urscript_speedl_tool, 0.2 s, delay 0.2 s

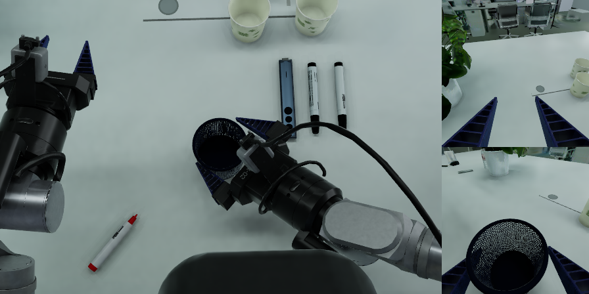R -1 1059 271, -71 38 59, 65 2 76, 103. L -233 907 387, 13 31 94, 99 1 -14, 59. Camera 1129, 0 97 24, 100 0 0

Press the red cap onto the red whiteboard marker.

speedl(in_tool([0.109, -0.020, -0.142, -0.46, -0.71, -0.16]), a=5) # right
rq_move(10) # right
speedl(in_tool([-0.204, 0.051, -0.176, -0.31, -0.44, 0.21]), a=5) # left
rq_move(165) # left
